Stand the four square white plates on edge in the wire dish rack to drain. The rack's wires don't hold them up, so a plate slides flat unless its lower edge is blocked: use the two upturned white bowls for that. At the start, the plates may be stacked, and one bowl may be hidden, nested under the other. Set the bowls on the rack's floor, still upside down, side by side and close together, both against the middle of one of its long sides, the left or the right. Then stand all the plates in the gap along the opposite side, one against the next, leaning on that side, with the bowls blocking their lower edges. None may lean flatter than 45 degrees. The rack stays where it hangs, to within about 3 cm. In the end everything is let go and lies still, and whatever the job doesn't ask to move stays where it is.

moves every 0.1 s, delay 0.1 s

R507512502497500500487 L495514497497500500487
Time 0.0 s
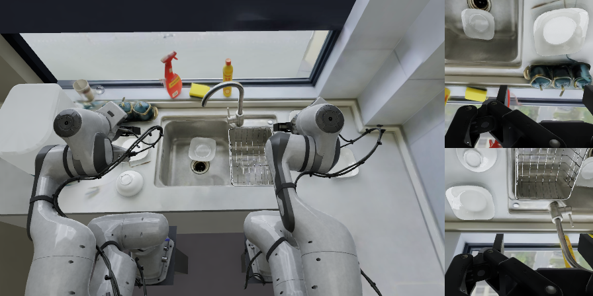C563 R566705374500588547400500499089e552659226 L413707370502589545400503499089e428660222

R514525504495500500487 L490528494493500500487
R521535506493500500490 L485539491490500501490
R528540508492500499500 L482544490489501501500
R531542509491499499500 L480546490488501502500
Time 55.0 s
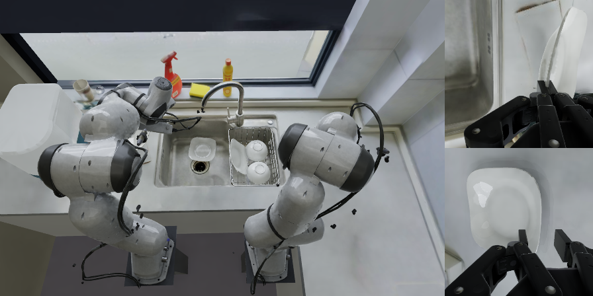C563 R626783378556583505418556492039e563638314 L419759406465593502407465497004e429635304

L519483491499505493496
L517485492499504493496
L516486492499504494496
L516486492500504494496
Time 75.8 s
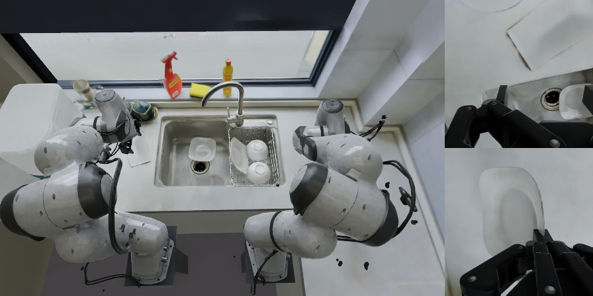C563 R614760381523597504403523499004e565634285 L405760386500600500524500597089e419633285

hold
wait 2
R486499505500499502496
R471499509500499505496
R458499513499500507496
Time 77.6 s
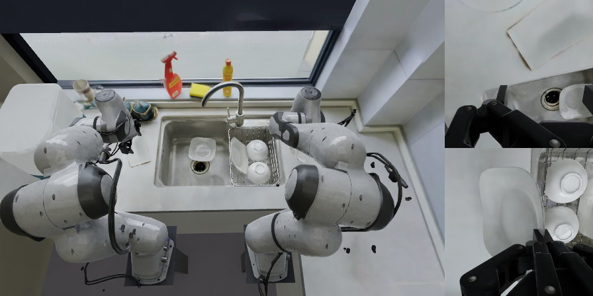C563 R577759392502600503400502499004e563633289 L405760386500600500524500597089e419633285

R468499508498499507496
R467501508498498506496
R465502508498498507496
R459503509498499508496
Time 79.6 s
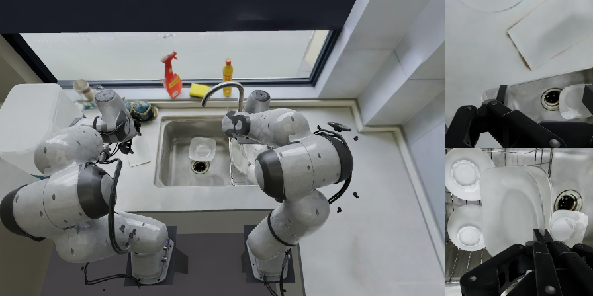C563 R525774396486599498401486497004e547636307 L405760386500600500524500597089e419633285

R492534502
R497532503
R500528504
R502524505
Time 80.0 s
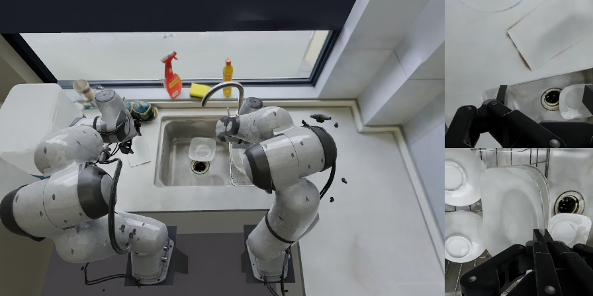C563 R520785396486599498401486498004e541639315 L405760386500600500524500597089e419633285

R503522505
R504518505
R505515504
R506513504
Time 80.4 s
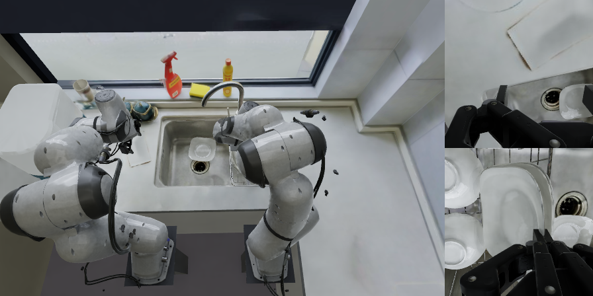C563 R519791396486599498401486498004e537641319 L405760386500600500524500597089e419633285

R507512504
R507511504
R507511504
R507508503
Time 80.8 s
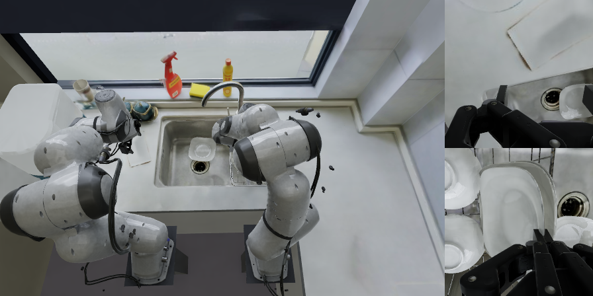C563 R518794396486599498401486498004e536643321 L405760386500600500524500597089e419633285

R508506503
R508503503
R508501503
R508501503
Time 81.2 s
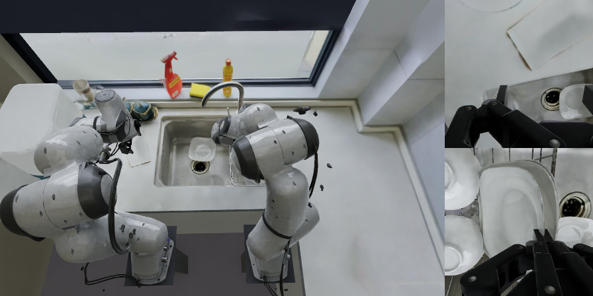C563 R518795396486599498401486498004e535643322 L405760386500600500524500597089e419633285

R508501502
R508501501
R506501499
R503501498
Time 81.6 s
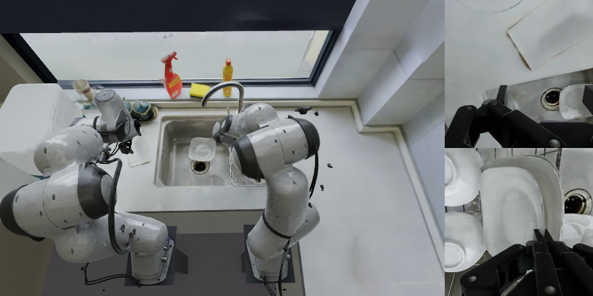C563 R520795398486599500401486498004e536644323 L405760386500600500524500597089e419633285

R500500497
R499500497
R499499497
R500499498
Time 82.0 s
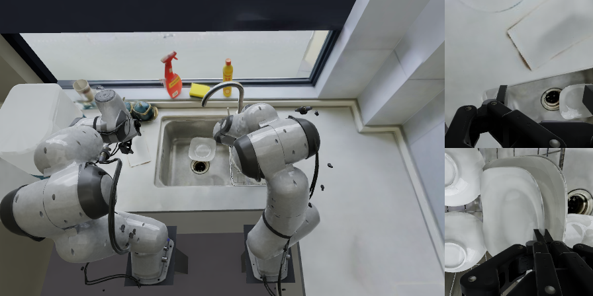C563 R520796397486599500401486498004e536644323 L405760386500600500524500597089e419633285

hold
R500498499
R500498500
R500498500
R500498500
R500498500
R500498500
R500498500
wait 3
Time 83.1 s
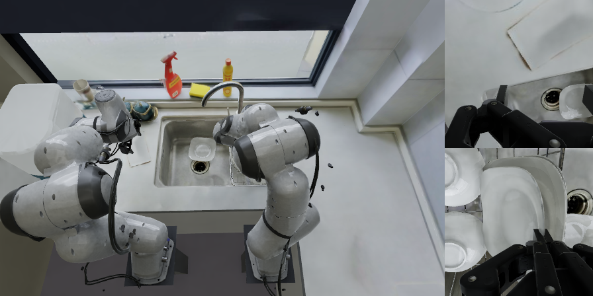C563 R520795397486599500401486498004e536643323 L405760386500600500524500597089e419633285

hold
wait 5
R499500499500500500518
R499500499500500500518
R499500499500500500517
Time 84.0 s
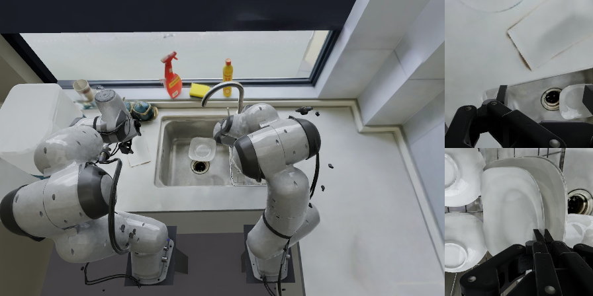C563 R520795397486599500401486498014e536643323 L405760386500600500524500597089e419633285

R500501499499500500507
R501503498
R501503498
R500503498
R500502499
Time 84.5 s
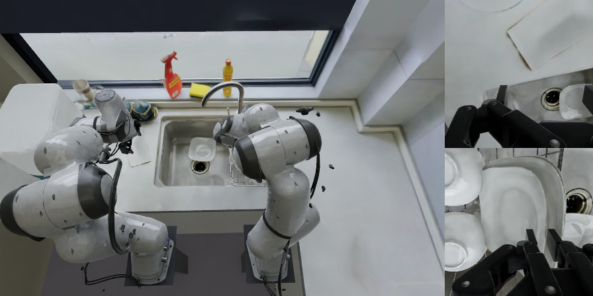C563 R521795397486599500401486498022e536643322 L405760386500600500524500597089e419633285

R499502500
R499502500
R499502500
R502479501
R505457501
R491447502504495495500
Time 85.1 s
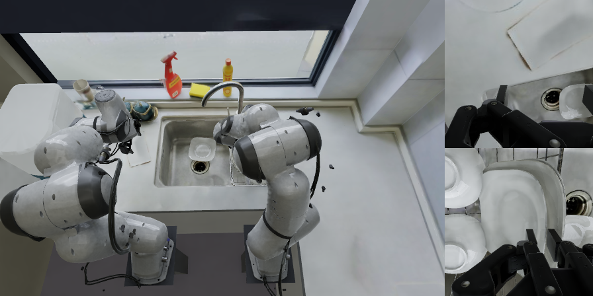C563 R521793396486599499401486498022e537642320 L405760386500600500524500597089e419633285

R475443501508491492500
R460456496510488489500
R453471491511486487500
R464485491508489490500
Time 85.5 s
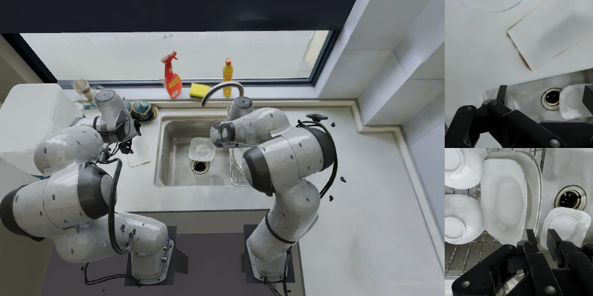C563 R512779398496600506401497486022e541638311 L405760386500600500524500597089e419633285

R465493495510488490500
R464496500511487489500
R470497502510489492500
R463500503511488492518
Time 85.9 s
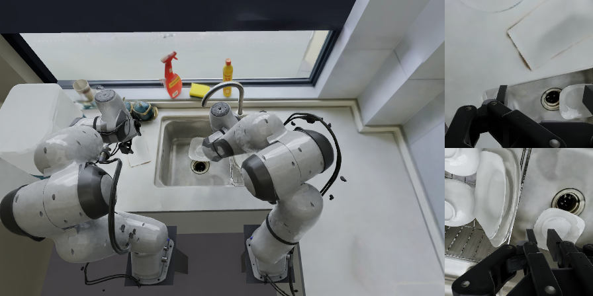C563 R502777395507599514404510475022e539637308 L405760386500600500524500597089e419633285

R459503506512485491518
R466504508510488493515
R460510508510486493505
R457515509511484493500
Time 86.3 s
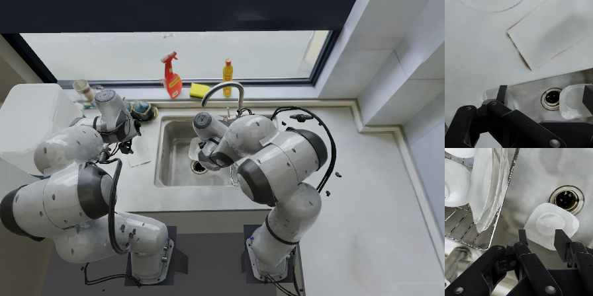C563 R494777393512597523408520466040e536637308 L405760386500600500524500597089e419633285

R464514510509487494500
R460519508509485494500
R457521510510483493500
R464518510508485495500
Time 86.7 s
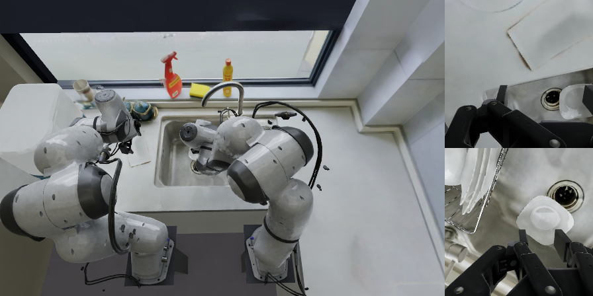C563 R484781394516592535417532454039e529640310 L405760386500600500524500597089e419633285

R463525510507484494500
R464531511507481493500
R471526511506485494500
R473534510504483494500
